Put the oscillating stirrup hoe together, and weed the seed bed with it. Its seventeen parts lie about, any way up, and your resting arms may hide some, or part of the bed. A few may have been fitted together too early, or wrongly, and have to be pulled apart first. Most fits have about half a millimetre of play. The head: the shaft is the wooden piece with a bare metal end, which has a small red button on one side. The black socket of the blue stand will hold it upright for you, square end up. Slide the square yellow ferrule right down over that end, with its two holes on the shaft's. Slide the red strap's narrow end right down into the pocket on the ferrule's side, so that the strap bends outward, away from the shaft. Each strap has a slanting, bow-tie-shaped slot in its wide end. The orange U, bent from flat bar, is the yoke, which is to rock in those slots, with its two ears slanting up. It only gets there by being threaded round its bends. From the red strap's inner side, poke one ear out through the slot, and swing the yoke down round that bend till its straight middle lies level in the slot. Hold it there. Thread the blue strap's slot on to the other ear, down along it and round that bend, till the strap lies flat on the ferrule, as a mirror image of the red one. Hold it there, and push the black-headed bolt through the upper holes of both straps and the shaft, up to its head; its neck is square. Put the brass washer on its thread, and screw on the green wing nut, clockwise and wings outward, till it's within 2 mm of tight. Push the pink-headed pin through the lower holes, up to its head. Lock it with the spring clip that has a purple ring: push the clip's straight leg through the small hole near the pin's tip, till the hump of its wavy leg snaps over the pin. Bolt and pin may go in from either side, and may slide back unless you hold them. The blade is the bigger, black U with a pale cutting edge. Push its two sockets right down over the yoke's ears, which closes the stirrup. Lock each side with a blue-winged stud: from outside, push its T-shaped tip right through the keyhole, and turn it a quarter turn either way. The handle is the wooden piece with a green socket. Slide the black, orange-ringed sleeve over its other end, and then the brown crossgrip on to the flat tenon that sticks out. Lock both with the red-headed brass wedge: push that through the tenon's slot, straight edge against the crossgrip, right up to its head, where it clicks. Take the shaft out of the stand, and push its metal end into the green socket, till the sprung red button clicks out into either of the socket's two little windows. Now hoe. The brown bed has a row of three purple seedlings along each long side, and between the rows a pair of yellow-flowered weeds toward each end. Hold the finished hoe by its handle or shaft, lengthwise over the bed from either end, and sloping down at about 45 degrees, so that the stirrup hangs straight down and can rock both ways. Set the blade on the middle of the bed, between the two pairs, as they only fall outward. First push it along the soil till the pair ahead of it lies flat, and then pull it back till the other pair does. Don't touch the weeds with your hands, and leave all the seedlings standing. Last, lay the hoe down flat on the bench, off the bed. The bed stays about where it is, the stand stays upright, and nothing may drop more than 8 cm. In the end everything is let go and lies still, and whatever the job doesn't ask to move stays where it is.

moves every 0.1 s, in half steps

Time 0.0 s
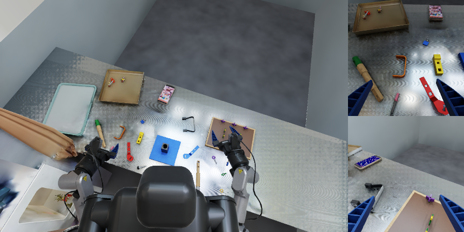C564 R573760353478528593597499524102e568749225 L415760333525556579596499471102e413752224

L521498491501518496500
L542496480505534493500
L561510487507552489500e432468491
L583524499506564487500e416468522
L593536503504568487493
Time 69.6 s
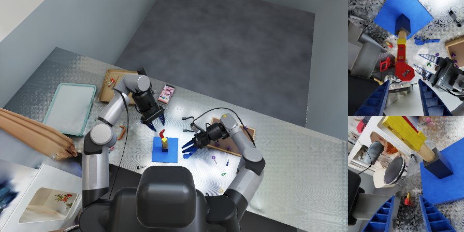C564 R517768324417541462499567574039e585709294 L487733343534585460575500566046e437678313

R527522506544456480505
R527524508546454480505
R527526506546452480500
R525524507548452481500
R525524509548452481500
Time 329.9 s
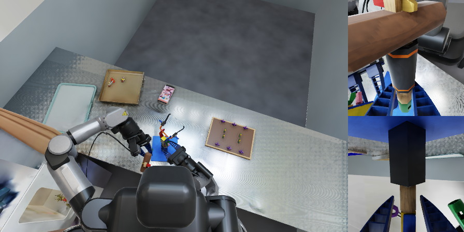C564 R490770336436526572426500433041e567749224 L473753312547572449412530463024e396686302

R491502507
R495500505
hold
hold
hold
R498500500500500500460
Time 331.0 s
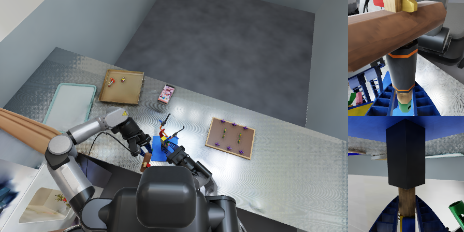C564 R489770336435526572426500433024e566750225 L473753312547572449412530463024e396686302

hold
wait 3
R500492500
R500484500
R500458500
R500434500
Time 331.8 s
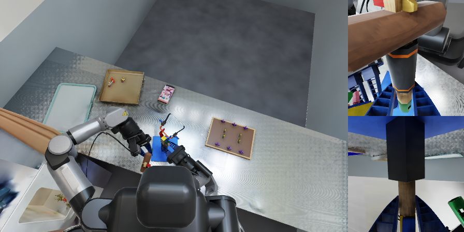C564 R489766336435527571426500433024e564750224 L473753312547572449412530463024e396686302

R501412504
R501408504e494506513
R501412504e505504522
R498422502
R500454502
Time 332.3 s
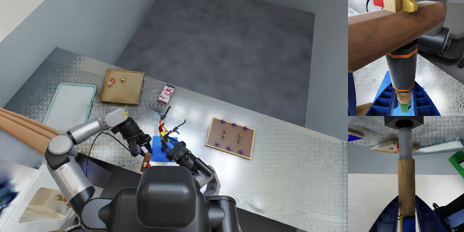C564 R489748336435527571426499433024e562752227 L473753312547572449412530463024e396686302

R501476504e505500507
R500492502
R500492500
R500492500
R500492502
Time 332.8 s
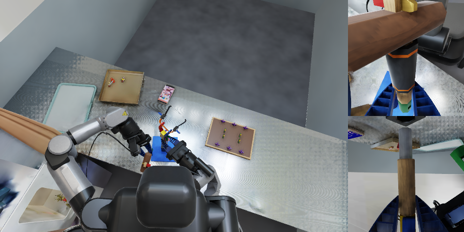C564 R490747336435527571426499433024e563751228 L473753312547572449412530463024e396686301

R500492502
R498492500
R498492500
R500492500
R500492502
R500494502
R500494500
R502470502499500504490 L497476506500496488490
R506446501495500509490 L494452513499494476490
R521436503487496526490e543492534 L501434508498488458490
R535448503476494542490e571482531 L512426502496484444490
R548466510472496542490 L516428496494484440490
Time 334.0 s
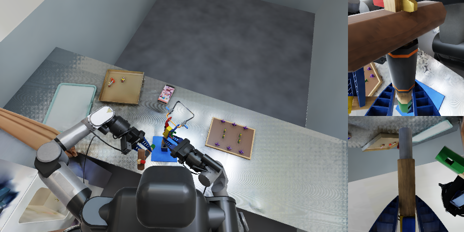C564 R493737335426522564432470433024e570750233 L474738313572550453431558457024e387689294

R548470510470496543490 L519432493494484440490
R548476510468496543490 L523434491494484442490
R546476510470496543490 L523436491494484442490
R544478510470496545490 L527436488494484440490
R546480510468496545490 L528436486494484440490
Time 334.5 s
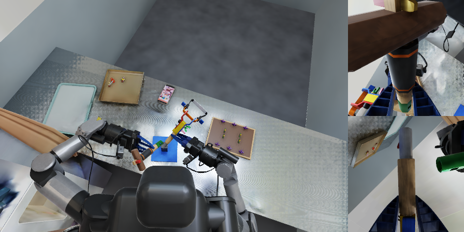C564 R504730336416506555459427445024e578747234 L481719311593501463479583448024e380699285

R544484508468494543490 L536434483494486440490
R542484508468494545490 L542432482494486440490
R540482509468496545490 L542446482494490458490
R540480509466496545490 L538462485494494475490
R538480509466494545490 L521478493498498486490
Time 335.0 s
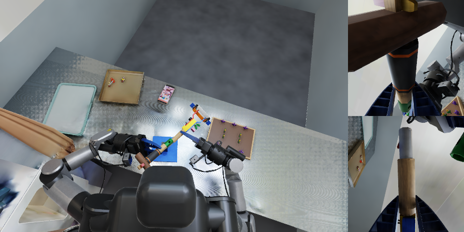C564 R514726337415487551499404473024e577747234 L491706307589465472515582445024e382713283

R536480509468494545490 L506494497
R534480509468494547490
R530480510468494547490
R516480514477496536490
R504482516483496525490
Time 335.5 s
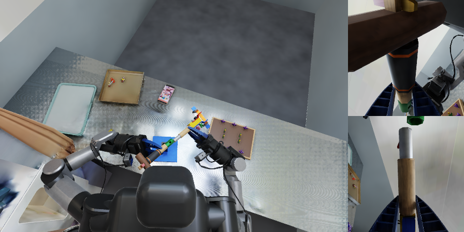C564 R521721340421469553536407500024e574749235 L491705306589464472516582445024e383714283

R499486508492498513490
R498492502
R498494498
R498496498
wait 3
R495496497
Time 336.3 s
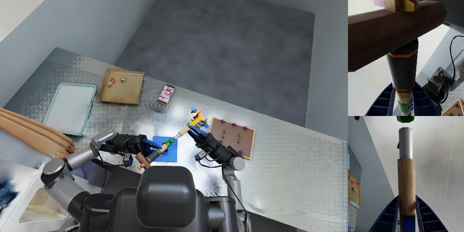C564 R520720341422467553540408502024e574749235 L491705306589464472516582445024e383714283

R491494493500498500490
R489494493
R491494495
R495498497
hold
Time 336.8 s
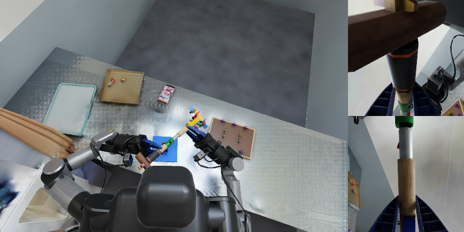C564 R519719340421467553540408503024e573749235 L491705306589464472516582445024e383714283

hold
hold
R500500498500498498490
hold
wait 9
R496498499
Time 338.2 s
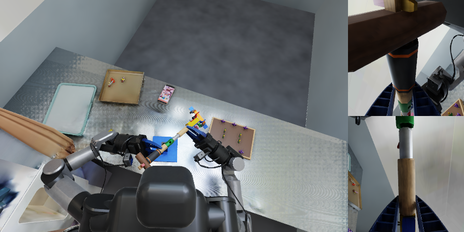C564 R518719340421468552539408503024e574749235 L491705306589464472516582445024e383714283

R493496495
R493498493
R493500491
R491498491
R491498493
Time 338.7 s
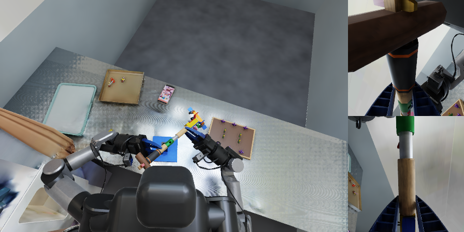C564 R516718338420468552539408503024e574749233 L491705306589463472516582445024e383714283

R495500497
hold
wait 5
R495498495
R488494489
R486492486
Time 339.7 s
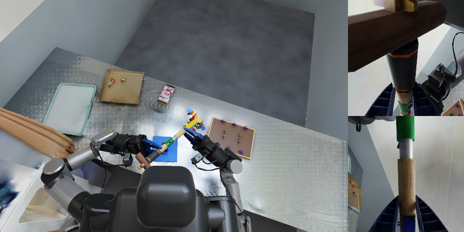C564 R515717336421468552539408503024e573749232 L491705307589463472516582445024e383714283

R486494486
R488494486
R488494488500498498490
R488494489
R490494489
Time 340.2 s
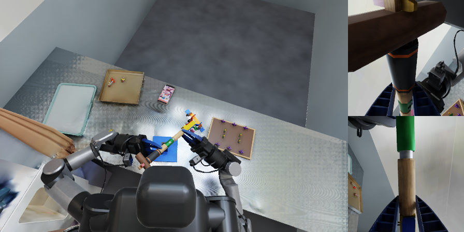C564 R512716334421469552538408504024e573748229 L491705306589463472516582445024e383714283

R488494488
R490494489
R493496493
R497498496
hold
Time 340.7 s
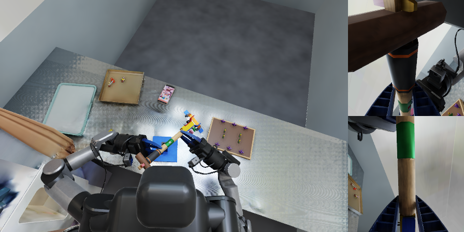C564 R511716332420469552538408504024e573748228 L491705306589464472516582445024e383714283

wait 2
R500500500
R502500502502500502490
R505502505
R507502507
R507500505
R505500505
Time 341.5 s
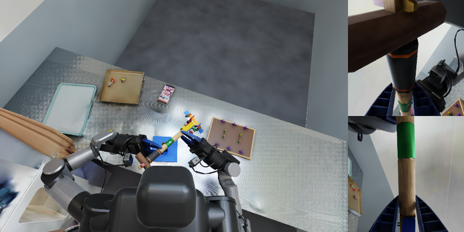C564 R511716332420468551539408503024e572748229 L491705307589464473516582445024e383714283

R505500505
R505500503
R505500503
R505500505
R505500505
R505500503
R505500503
R505500505
R505500505
R505500505
R505500503
R502498502 L500500498500500500516
R500498500 L500500498500500500516
L500502500500500502513
L501502504
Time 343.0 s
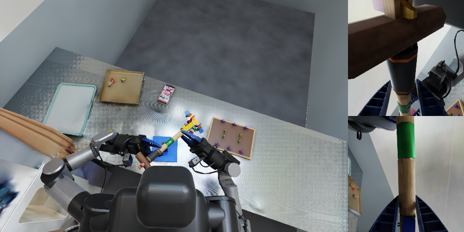C564 R511716333421468552539408503024e572748228 L491705306589464472516582445038e383713283

hold
hold
L496504503
L491506505
L477512509
